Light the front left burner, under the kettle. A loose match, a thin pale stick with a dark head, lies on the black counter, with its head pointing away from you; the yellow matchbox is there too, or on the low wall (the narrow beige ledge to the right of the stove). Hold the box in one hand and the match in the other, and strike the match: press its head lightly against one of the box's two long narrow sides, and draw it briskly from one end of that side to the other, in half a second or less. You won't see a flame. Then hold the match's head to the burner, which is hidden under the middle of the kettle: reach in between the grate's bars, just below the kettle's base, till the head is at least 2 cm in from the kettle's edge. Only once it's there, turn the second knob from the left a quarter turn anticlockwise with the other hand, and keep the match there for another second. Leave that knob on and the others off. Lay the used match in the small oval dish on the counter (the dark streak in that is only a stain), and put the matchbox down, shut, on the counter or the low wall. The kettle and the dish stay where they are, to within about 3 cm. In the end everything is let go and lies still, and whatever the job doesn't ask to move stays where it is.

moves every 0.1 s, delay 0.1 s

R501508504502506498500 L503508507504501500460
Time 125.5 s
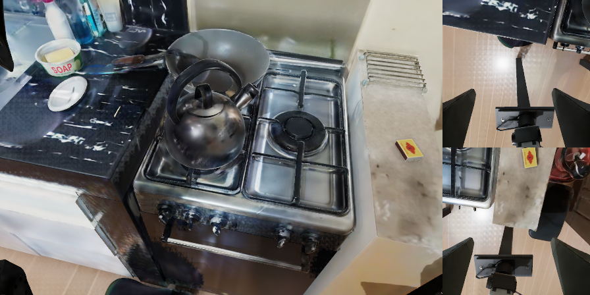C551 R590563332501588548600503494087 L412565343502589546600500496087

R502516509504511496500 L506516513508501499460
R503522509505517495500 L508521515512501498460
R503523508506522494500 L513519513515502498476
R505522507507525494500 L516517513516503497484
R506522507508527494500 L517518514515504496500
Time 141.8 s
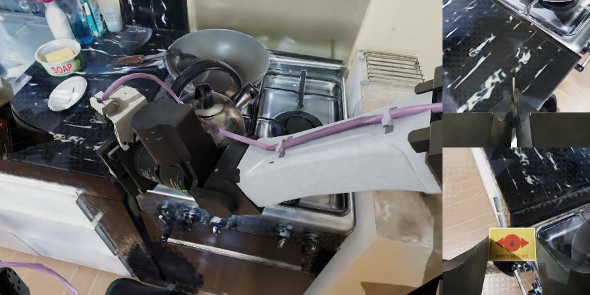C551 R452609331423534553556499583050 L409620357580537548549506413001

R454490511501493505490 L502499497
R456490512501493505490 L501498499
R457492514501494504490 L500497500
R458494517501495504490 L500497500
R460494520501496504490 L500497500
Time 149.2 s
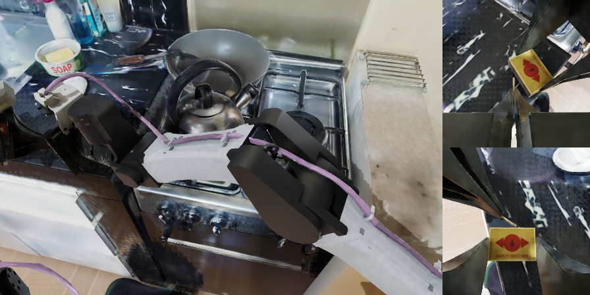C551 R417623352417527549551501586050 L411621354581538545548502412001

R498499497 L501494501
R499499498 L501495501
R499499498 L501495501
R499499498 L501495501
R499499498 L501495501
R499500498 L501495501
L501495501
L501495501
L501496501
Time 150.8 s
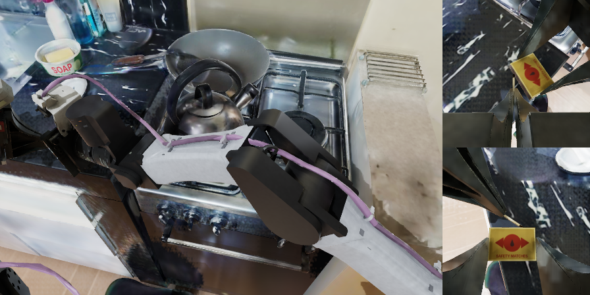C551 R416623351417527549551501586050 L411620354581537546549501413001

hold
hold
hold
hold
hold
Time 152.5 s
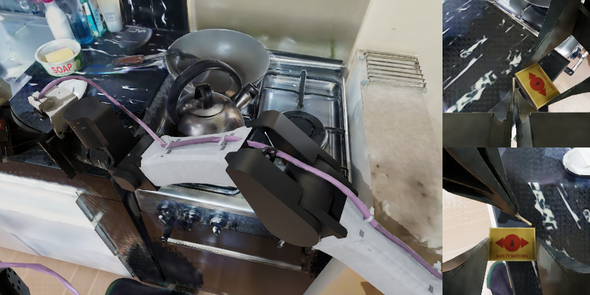C551 R415623349415526546548501588050 L411619354581535547550501413001

R502501503 L499503498
R503501504 L499503499
R503501505 L498504499
R503501505 L498503499
R503501505 L498503499
R503501505 L498504499
R503501505 L498504499
R503501505 L498504499
R502501504 L498503499
R502500504 L498504500
R502499504 L498503500
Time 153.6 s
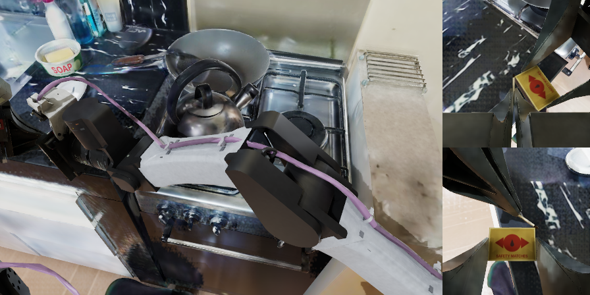C551 R415623349415527546548501588051 L412619354581535546550500413001

R502499504 L498504500
R502499504 L498504500
R502499504 L498504500
R502499504 L498504500
R502499504 L498503500
R501499503 L498503500
R501499502 L498503500
R501499502 L498503500
R501499502 L498503500
R501499502 L498503500
R500499502 L498503500
R500499502 L498503500
L499503500
R500498501 L499502500
R500498501 L499502500
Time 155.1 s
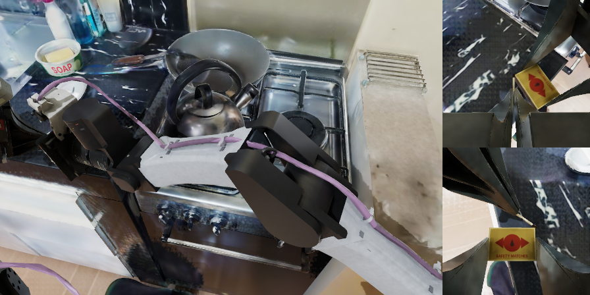C551 R415623349416527546548501588051 L411619354581536546549501413001

L499502500
L499502500
R500498501 L499502500
L499502500
L499502500
L499502500
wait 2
R499499499
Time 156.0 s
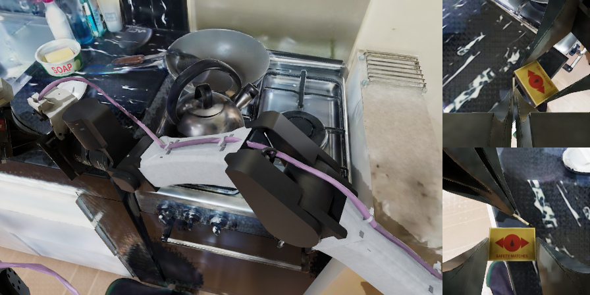C551 R415623349416527547549501587051 L411619354581538545549501413001

R498499498
R499499499
R498497499 L501500499
R498496499501499501490 L502501498499500498499
R504493513501501502490 L503502497
R511491526501504503490 L503503497497500498499
R516488536502505504490 L503504496497500498499
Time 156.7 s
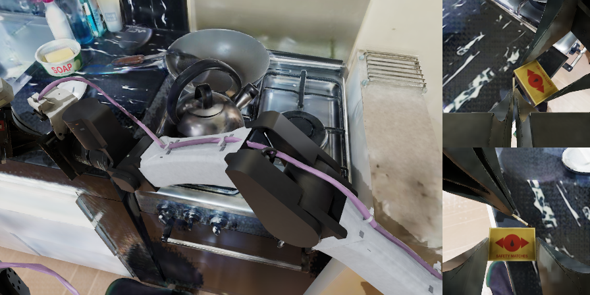C551 R415623350416527548550501587051 L411619354581538545548501413001

R523489547502507504490 L503504496496500498499
R528490551501508503490 L504505495496499498499
R530492551501509502490 L504506494495499497500
R529495545502513500490 L505506493494499497500
R527498538502516498490 L505506493495500497500
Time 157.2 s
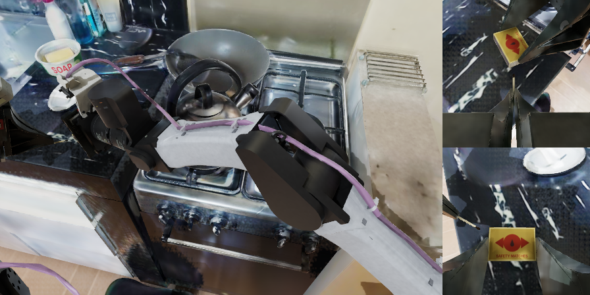C551 R424622365421525556558501582051 L411619354581538546548503413001

R519508517498512495490 L504506493495500498500
R512515503495508494490 L504506494496500498499
R507515495494504495490 L503506495497499498499
R504512494494503496490 L503505495497499498499
R502508495495502498490 L503505495497499498499
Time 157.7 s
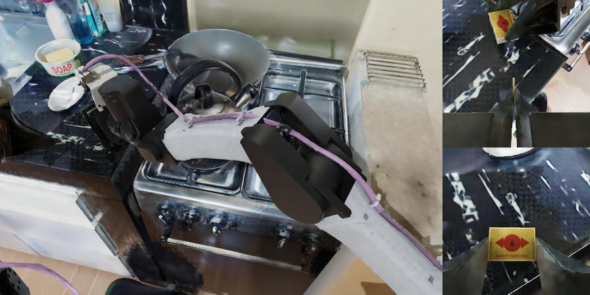C551 R432627371431533565568498573051 L411619354581538545548501412001

R500506494496501499490 L503505495497500498499
R499505493496501500490 L503505495497500498499
R499507492495500499490 L503505495497499498499
R499508491495500499490 L503505496
R498507490496500499490 L503505496
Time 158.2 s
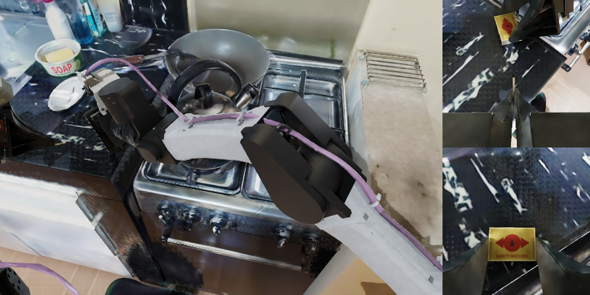C551 R434631371434539565570498572051 L411619353581538545548500412001

R498507490496500499490 L503505495497500498499
R498507490496500499490 L503505495497500498499
R497505491497500500490 L503505496
R497503493 L503505496
R497503493 L503505496
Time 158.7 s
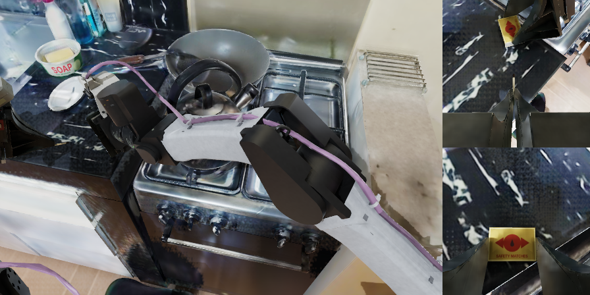C551 R434632369436542564570499571051 L411619353581538545548500412001

R497503493 L502504496
R497503493 L502504496
R497503494 L502505497
R499502496 L502505497
R500502498 L502505497
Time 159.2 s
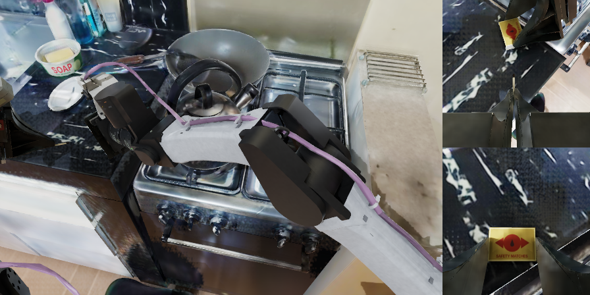C551 R433632368435542564570500571051 L411619353581538544548499412001

R501502499 L502504497
R501502499 L502504497
R501502499 L502504497
R501502499 L502504497
R501502499 L502504497
R501502499 L502504497
R501502500 L502504497
R501502499 L502503497
L502502498
L501502498
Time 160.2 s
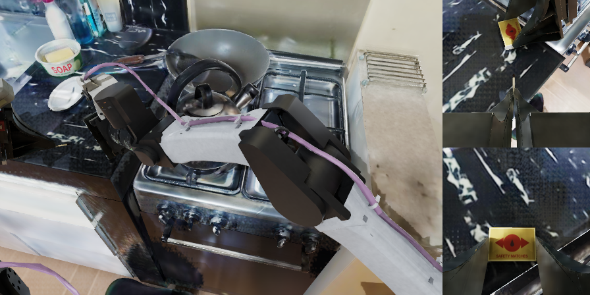C551 R433633368435542564570500571051 L412620353581538544548498412001

L501502498
L501502498
L501502498
L501502498
L501502498
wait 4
R500500500500500500518
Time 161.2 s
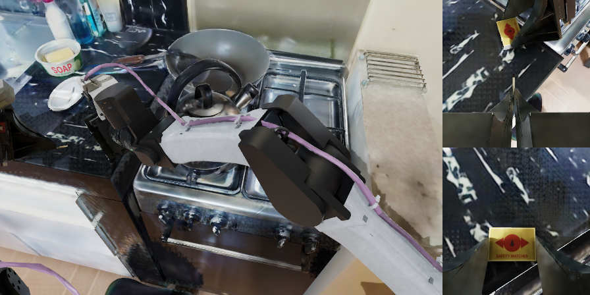C551 R434633368436542564570500571051 L412620352582538544548497412001

R500500500500500499518
R500498501500500500514
R499495501
R502481498
R506467495
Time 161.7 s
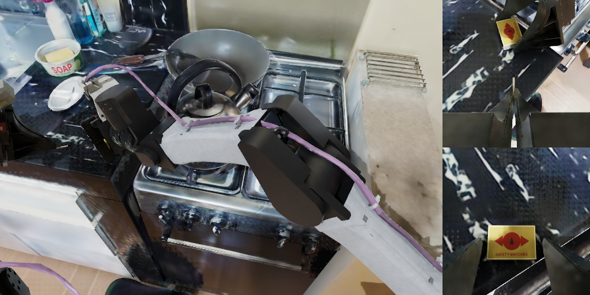C551 R434634368436543563570500571068 L412621352582538544548497412001

R505466495
R505455492502500503500
R507447487503500504500
R506447486503500504500
R508452480504501505500
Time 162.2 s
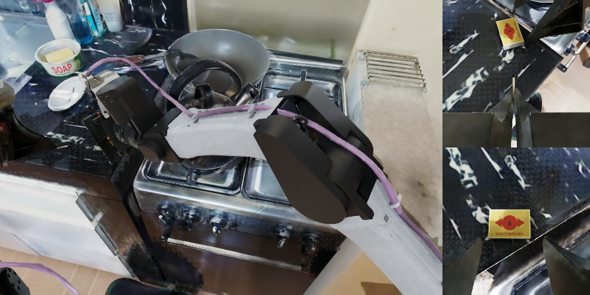C551 R439627363437547562570500571068 L412621352582538544548497412001

R512463474504503505500
R517476469503504504500
R518482468503505503500
R518483469504505504500
R518483471504506504500
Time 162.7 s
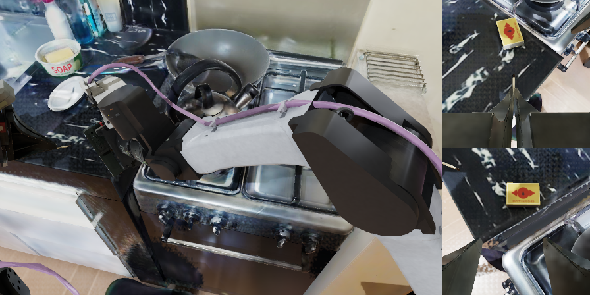C551 R446622349437546563571500571068 L412621352582538544548497412001

R519483472504506504500 L511498495500497501499
R519483472504507505500 L521497490500495501499
R519486473504508505500 L533489483498493500499
R520489474504509505500 L536481482498491499499
R521495476505511505500 L538483479495490497499
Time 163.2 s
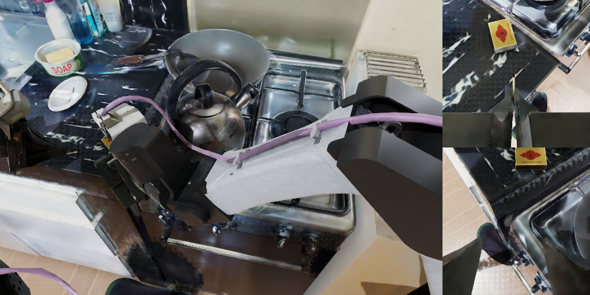C551 R454623334439544566573499568068 L418622350578539549551505414001

R522500479505513505500 L539487477492489495499
R523507484506515505500 L538490477490489494499
R523511487506517505500 L537491477490488494499
R523515493506520505500 L535493479491487495499
R523521496506521504500 L535496480491486496499
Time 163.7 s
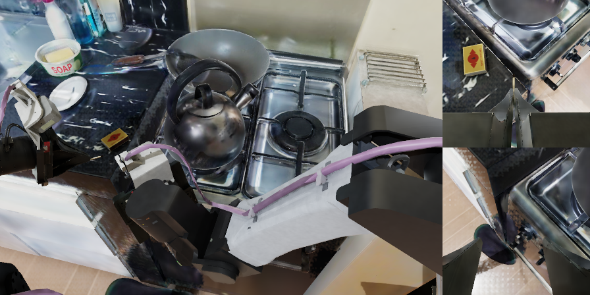C551 R463629323446538576581499558068 L434618342573538556558507419001

R524531499506522503500 L533503485492486495499
R526539499506522501500 L531510491493486495499
R526540500506522501500 L524521499493486495499
R524537500507522503500 L519528505494487495499
R521536503507522504500 L512534511495489495499
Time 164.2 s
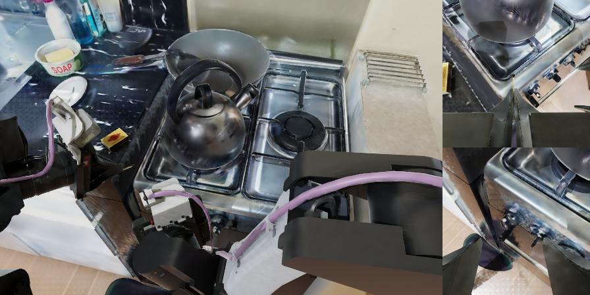C551 R471642320463531588592498539068 L450620337571535562564506423001

R519537504508521504500 L509539512494491496499
R511535508508520506500 L510538514494493497499
R504530510508517508500 L512533514495494497499
R500518509507513508500 L508523511496495498499
R499506506505509506500 L507517511497495499499
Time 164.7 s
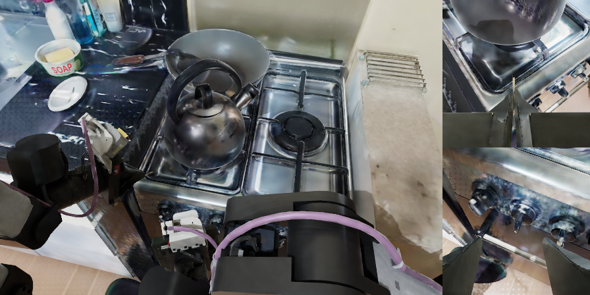C551 R477659320481524595598498520068 L457634342569533565568501427001

R497498504504506504500 L509509516500496500499
R494495503503504504500 L510508518501497500499
R495497502503503503500 L508503521502497499499
R495498502503503503500 L506499519503497499499
R495498502502503502500 L504494518504497499499
